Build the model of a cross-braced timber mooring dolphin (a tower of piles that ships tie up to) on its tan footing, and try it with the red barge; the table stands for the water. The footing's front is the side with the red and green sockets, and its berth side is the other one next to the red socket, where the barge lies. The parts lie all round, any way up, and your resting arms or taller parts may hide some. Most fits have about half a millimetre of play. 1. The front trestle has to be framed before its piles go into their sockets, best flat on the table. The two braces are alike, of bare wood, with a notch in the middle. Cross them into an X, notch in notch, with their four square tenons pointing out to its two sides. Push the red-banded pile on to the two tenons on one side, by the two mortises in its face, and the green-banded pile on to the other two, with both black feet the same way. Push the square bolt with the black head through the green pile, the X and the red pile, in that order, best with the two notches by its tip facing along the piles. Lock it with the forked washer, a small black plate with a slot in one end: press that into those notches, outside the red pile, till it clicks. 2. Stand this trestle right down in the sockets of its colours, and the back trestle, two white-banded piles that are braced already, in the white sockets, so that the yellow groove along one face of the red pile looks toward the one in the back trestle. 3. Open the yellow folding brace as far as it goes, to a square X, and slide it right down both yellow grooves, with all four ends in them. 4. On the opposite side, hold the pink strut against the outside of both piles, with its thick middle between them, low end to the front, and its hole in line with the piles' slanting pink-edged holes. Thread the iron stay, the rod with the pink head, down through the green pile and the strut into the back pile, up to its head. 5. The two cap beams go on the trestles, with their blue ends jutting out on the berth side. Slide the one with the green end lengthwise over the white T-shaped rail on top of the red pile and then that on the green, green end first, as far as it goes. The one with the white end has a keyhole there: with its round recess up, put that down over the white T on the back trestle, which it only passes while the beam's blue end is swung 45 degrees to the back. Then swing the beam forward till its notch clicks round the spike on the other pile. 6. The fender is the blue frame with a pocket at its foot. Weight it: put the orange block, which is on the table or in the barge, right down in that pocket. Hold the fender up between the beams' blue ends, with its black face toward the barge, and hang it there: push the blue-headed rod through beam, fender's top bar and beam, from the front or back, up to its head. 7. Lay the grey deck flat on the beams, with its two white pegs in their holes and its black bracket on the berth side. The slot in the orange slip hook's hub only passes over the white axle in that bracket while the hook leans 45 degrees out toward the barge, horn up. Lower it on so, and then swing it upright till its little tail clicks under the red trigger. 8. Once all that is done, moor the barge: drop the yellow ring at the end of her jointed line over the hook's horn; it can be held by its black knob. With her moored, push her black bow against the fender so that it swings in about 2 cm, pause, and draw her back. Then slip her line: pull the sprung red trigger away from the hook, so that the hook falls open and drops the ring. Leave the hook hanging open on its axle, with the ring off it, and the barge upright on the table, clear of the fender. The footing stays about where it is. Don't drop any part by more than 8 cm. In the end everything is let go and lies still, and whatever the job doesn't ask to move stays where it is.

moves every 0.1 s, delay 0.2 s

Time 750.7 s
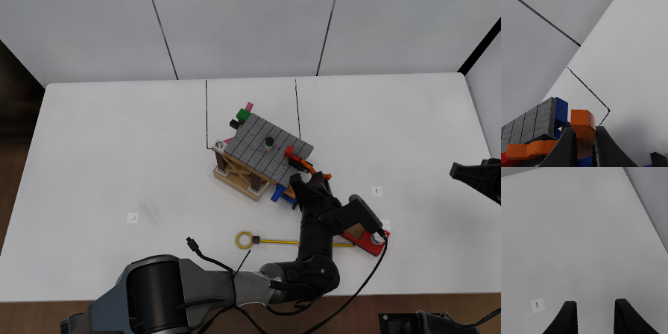C564 R599637316520573566596500471021 L537672328518538591560568459009

L500495501492500489492
L500495501492500489492
L500494500492500489492
L501494500492500488492
L501494500492500488492
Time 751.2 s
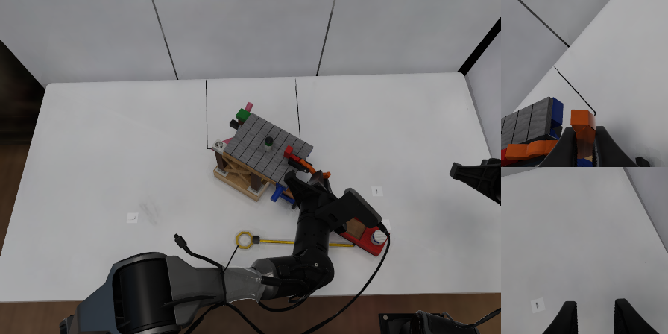C564 R599637316520573566596500471021 L537671328523542588568558455009

L501494500492500489492
L500494500492500489492
L500494500492501489492
L500494500492501489492
L501494500492500489492
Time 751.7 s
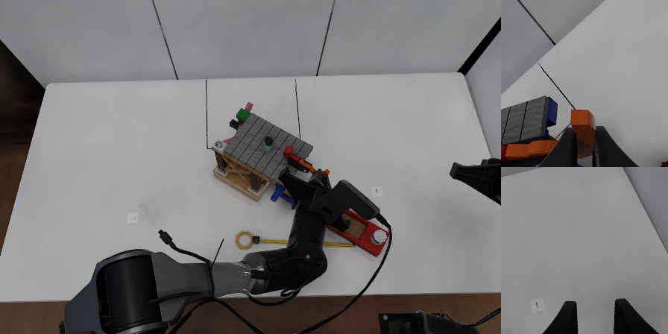C564 R599637316520573566596500471021 L536670328529547584575543450009

L501494500492500489492
L500494500492500489492
L500494500492501489492
L500494500493501489492
L500494500493501489492
